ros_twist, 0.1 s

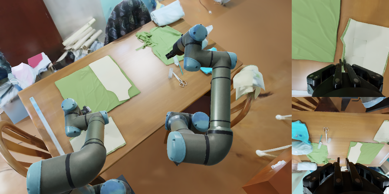R 373 -358 409, 47 2 -88, -3 100 1, 24. L 464 257 60, 0 0 -100, -100 -8 0, 9. Camera -165 229 1276, 40 -31 -86, -61 -79 0

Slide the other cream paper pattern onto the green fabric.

right_twist: {linear: {x: 0.000, y: 0.000, z: 0.000}, angular: {x: 0.00, y: 0.00, z: 0.00}}
right_gripper: {position: 0.024}
left_twist: {linear: {x: 0.091, y: -0.067, z: 0.015}, angular: {x: 0.00, y: 0.00, z: -0.48}}
left_gripper: {position: 0.000}
